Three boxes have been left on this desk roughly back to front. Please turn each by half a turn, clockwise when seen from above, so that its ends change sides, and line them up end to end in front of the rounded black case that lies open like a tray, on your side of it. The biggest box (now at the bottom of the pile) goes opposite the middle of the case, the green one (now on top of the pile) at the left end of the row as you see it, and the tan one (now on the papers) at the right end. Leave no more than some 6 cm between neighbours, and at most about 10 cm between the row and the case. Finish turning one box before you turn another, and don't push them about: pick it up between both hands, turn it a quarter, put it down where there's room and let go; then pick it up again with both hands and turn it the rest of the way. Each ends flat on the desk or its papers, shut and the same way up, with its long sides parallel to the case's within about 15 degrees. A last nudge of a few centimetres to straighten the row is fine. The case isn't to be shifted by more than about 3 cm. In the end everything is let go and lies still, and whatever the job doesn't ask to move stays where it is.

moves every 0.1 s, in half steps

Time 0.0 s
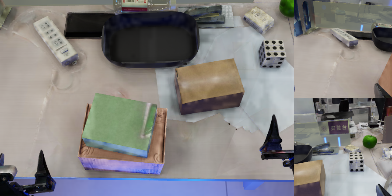C564 R572668322496501600600508504088 L420674304492514599600498509088

R480492505487492492488 L509492508487508506500
R459486510476482485488 L519482513475514513500
R431474509468468475493 L536466517465528520500
R415474506462458469500 L543466519458538527500
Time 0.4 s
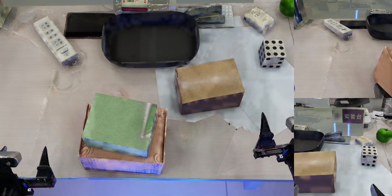C564 R562664324482519596598499519077 L424670307501531595600506497088

R394478498461446465500 L554470515457548529500
R380486490461438467500 L563474512458556531500
R369492481462430471500 L568480508462562532500
R366492478464428476500 L570484506466564531500
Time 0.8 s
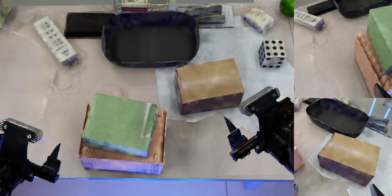C564 R539661323453548574581490558076 L435664310522557579590519461088

R369494475468428479500 L569486504469562526500
R375494473469430483500 L566484503470560523500
R389492472470436487500 L559486501471554520500
R402492472471442489500 L552488497474550517500
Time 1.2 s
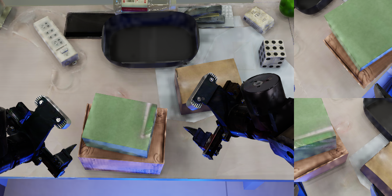C564 R515660320435566538549499587076 L447661313537575555567519428088

R417494473473450490500 L543490496475542513500
R428494474477456493500 L539492495476536510500
R444494477479464494500 L534492495481530506500
R452494478480470496500 L529494492482526504500
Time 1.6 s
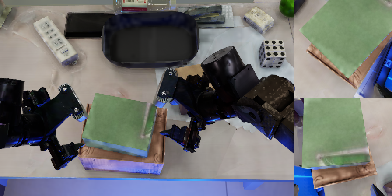C564 R502659317433573510526510596076 L453660314541584536549513414088

R473496484487482498500 L516496492490516501500
R491496486494490500500 L508498491496508499500
R499494492 L504496492
R497494492 L504494494
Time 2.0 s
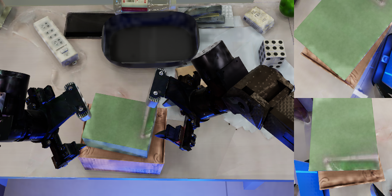C564 R500659316433574505521513597076 L455660313542585531545510411088

R498496494 L504494494
R498496494 L502496495
R497496492 L503496497
R498496494 L503496497
R498496494 L503496497
R498496494 L502498495
R498496494 L502498495
R498496494 L503498497
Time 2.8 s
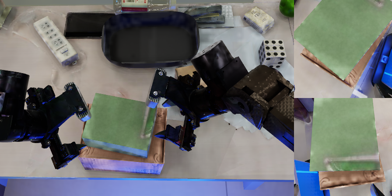C564 R500659316433574504520513597076 L455660313542585531545510411088

R498496494
R499496496
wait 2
R499522498 L503524497
R502548499 L506550498
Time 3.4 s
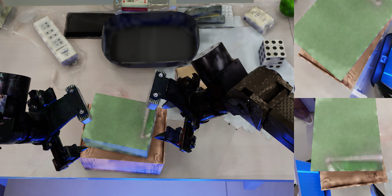C564 R500662315433574503520515597076 L455663312543585530544509411088

R501568502 L508568504
R495570504501500504500 L507570508
R496546506 L505546509
R490536508 L508536510
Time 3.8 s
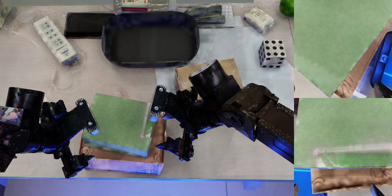C564 R500673315433574502519515597076 L457674312543585529543509410088

R487538506 L510538509
R473528509503500503500 L523530507501498497500
R460508512504500505500 L539512510501500497500
R453482516508500512500 L551494500501508489500
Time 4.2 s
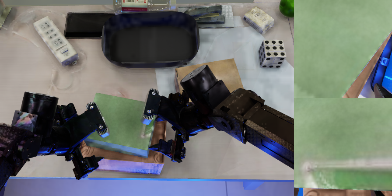C564 R495678316432573502519515597076 L461679313543585530544509411088

R450466521513498519500 L559486486500516481500
R451446519516494522500 L566468482500522477500
R455430515517494524500 L571450480499526473500
R477406508517496524500 L593424475499530471500
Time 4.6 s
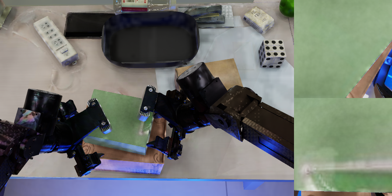C564 R495676317432574504520514597076 L461676314539586532546512412088

R499388503515500525500 L612406470498534469500
R518396496513504525500 L629416464496538470500
R525416492513504525500 L638436459492540471500
R530430488511506526500 L641448454491542473500
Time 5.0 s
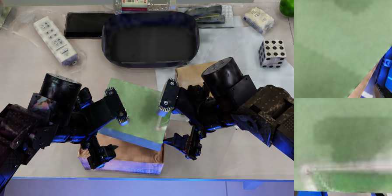C564 R506666314433573511529512595076 L472666315540586532540514410088

R503440497513500525500 L615460454490538472500
R503446497513502525500 L615468452490538472500
R519452494515506525500 L629470450489542474500
R535450490515510525500 L642468445489546474500
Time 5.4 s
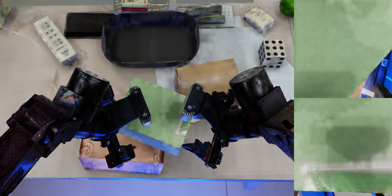C564 R516664311434573517537512592076 L483664314541587528533514407088

R508450499517504524500 L615470448488540472500
R506458498517506524500 L614478444487540475500
R520462495517512524500 L625484440486546477500
R533464493518518523500 L637486438486550477500
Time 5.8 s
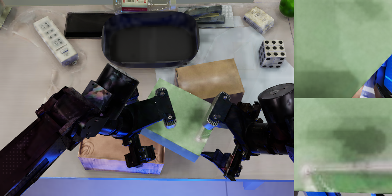C564 R526664306435572526548512587076 L494664314542588523524514404088

R533468491518522523500 L636492433485554480500
R532474489520526521500 L634498429483558481500
R515470499519518519500 L611496430483552481500
R508472504520522521500 L604500427481554481500
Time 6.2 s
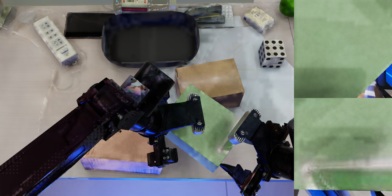C564 R536666300439570538562512577076 L506667313540590515508513401088

R511478502520528523500 L608502425481558481500
R511484501520536523500 L611510422478562480500
R505486502516540522500 L603514418476560481500
R499490504512542523500 L594514417475560481500
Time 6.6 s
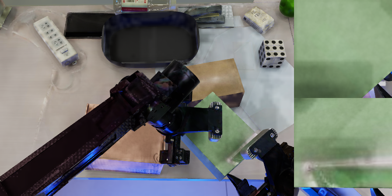C564 R541672295447567552577512563076 L514673313536593507489512401088

R498496505508546525500 L589512419474560479500
R498506507509550520500 L582516419472560480500
R501516508510552518500 L579518420473560482500
R499524515513556514500 L575526424473562482500
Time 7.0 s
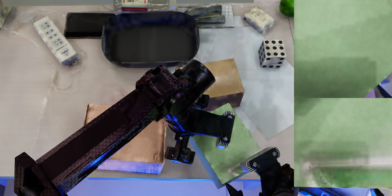C564 R542680290459568561588512546076 L520681314532595496467507406088

R498530520517560513500 L570532426473562484500
R493532528523560513500 L563542430471560484500
R491532537530560513500 L553548433472558486500
R487528542532552514500 L541554433471552489500
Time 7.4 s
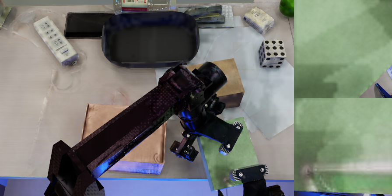C564 R541695288481572566598508519076 L526693316529595488444506418088

R485522548537544515500 L530556433470546493500
R490512550541534514500 L520548430470536493500
R495502553542524511500 L515542425468526494500
R503486552543518509500 L514528423468520494500
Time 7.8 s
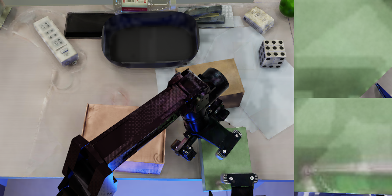C564 R538706288488572568599511505076 L527703318527595485434507426088

R509480550539512504500 L510524418467516496500
R511480539532508502500 L508520432472512497500
R512482530528506501500 L507516447476510498500
R511482520523506499500 L506510468482506498500
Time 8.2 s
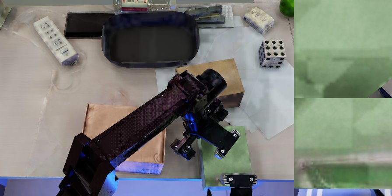C564 R538707289489569571599513503076 L527706319527595485434508426088

R510486511518504498500 L505504484488504496500
R509490508513504500500 L502498495494502496500
R506490504511502501500 L501498508499500496500
R506492504508502499500 L499498515501500497500
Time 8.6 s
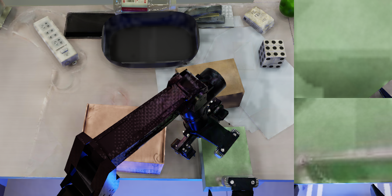C564 R538707288489568573599513502076 L528706320529594484433508426088

R506490500508502499500 L495496516
R505486496508502499500 L491494516
R507484496508502499500 L487494513
R508486497508502497500 L489494510
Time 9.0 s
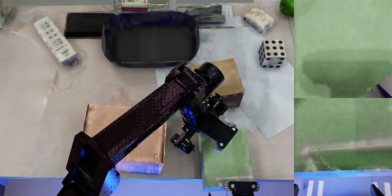C564 R538706286489568573599513502076 L528705323530594485433509426088

R508486497508502497500 L491494510
R508486497506502500500 L491494510
R508490499506502500500 L489496506
R508492504506502498500 L492500501
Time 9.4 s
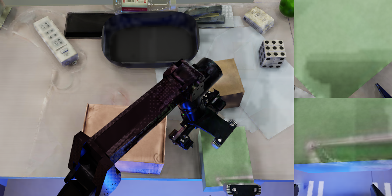C564 R538704284490567573599513502076 L527703325529594484433509426088

R506494506506500498500 L496502499
R504496507506500498500
R505496509506500498500
R507496508506500498500
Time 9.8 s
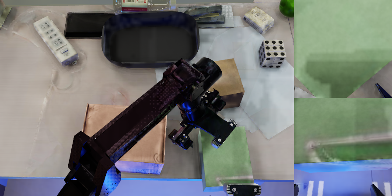C564 R538704284490567573599514502076 L527704325529594484433508426088

R504496507506500498500
R507496508508500497500
R507496508506500498500
R505496509506500498500
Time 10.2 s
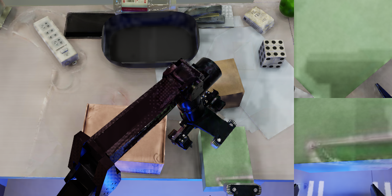C564 R538704284490568573599514501076 L526704324529594484433508426088

R505496509506500498500
R506496506508500497500
R506496506508500497500
R505496509506500498500
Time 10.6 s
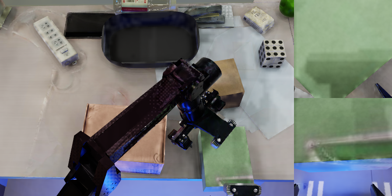C564 R538704284490567573599513501076 L526704324529594484433508426088

R505494509506500498500
R505494509506500498500
R504496507508500497500
R504496507506500498500
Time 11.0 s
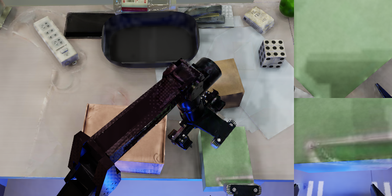C564 R538704284490567573599513501076 L526704324529594484433508426088

R504494507506500498500
R504494507506500500500
R505496509506500498500
R505496509506500498500
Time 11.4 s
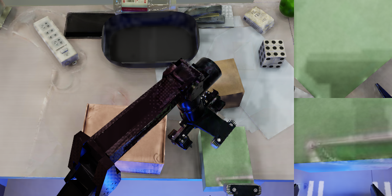C564 R538704284490568573599514501076 L526704324529594484433508426088

R498478501498488494512 L494478496502482506488
R489460493490478491512 L488456489504464511488
R488444489481460481507 L478424486508438510493
R492442488474448473500 L476406481511424502500
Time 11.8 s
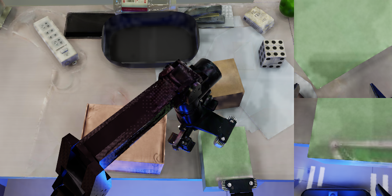C564 R535697281481577561598512515087 L522695321526596491453505412077

R505448496472438467500 L469408477508412487500
R518460502474434467500 L466416474508408474500
R536474524475438470500 L467430471510412461500
R545484540475444475500 L469438472513414451500
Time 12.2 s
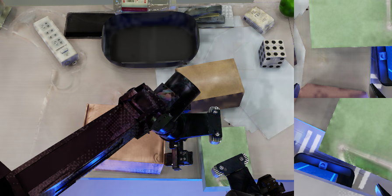C564 R538689284477590537589505544087 L514682313539591512505511401077

R545492565477448482500 L485456463520416447500
R542498579478448493500 L498466458524416447500
R522496590480438505500 L533484447524412454500
R504492592483430512500 L554496441523406461500
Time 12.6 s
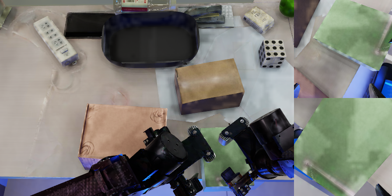C564 R545688300472595513574513566087 L515679300547576545555516418077

R489486580485430518500 L570508445519404468500
R485484567482436517500 L571516455519402475500
R485484548481446513500 L564514465521408480500
R488484538480456509500 L552512472522414484500
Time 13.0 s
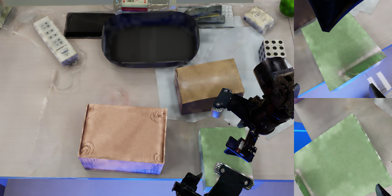C564 R542684315462592491545527585087 L532684289523566572590514458077

R488484527479466505500 L538508481522426490500
R489486523477472501500 L528506484523436494500
R492490513478478499500 L519502487523450499500
R495492510480484498500 L509502490520458502500
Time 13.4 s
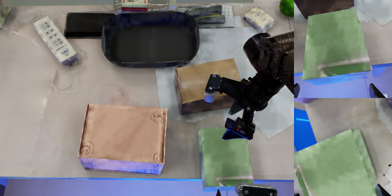C564 R540682322464590474530537588087 L539687285495558581599515495077

R497494499487490498500 L499494496515476501500
R499498492493496498500 L497492503512490498500
R501498489 L506492506508498493500
R501500491 L506490506509500495500
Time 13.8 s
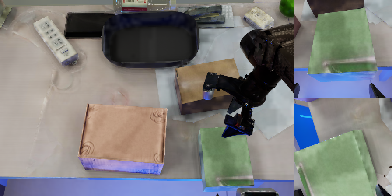C564 R539682322465589471528540587087 L539687284488556582598517502077

R504500492 L506490506509500495500
R502500493 L506490506509500495500
R501500491 L506490506509500495500
R502500493 L506490506509500495500
R504500492 L506490506509500495500
R504500492 L506490506507500496500
R502500493 L506492506507498496500
R502500493 L506492504505498496500
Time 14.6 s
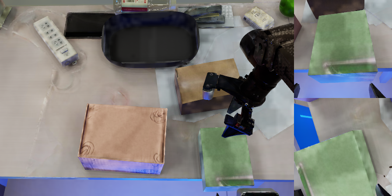C564 R539682322465589471528540587087 L538687284488554583598518502077

R504500492 L506492504504500494500
R502500493 L508494504504500494500
R502500493 L508494504502500495500
R502500493 L507494502
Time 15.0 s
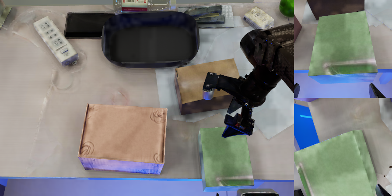C564 R539682322465589471528540587087 L538687284488554584598518503077

R502500493 L507494502
R501500491 L507494502
R502500493 L508494504
R502500495 L508494504
R502500495 L507494502
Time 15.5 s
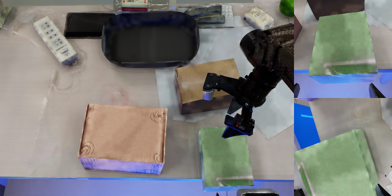C564 R539682322465589470528540587087 L538687284488554584598518503077

R502500495 L507494502
R502500495 L507494502502500495500
R501500496 L507494502
R501500496 L508494504
L508494504
L507496502
R503524497501498516500 L499518504515500482489
R506548498505496532500 L491542510527500468489
R503566503508496529500 L490560508523502473494
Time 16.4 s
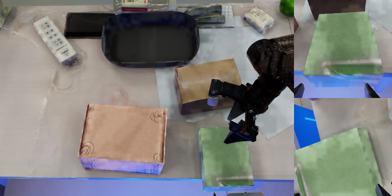C564 R540688320457585469523544587087 L537694285493546588600507504067

R498572507509496520500 L500564506514502480500
R492566503506496511500 L503556509507500489500
R493558498504500507500 L502550512
R488532479499500504500 L496530525
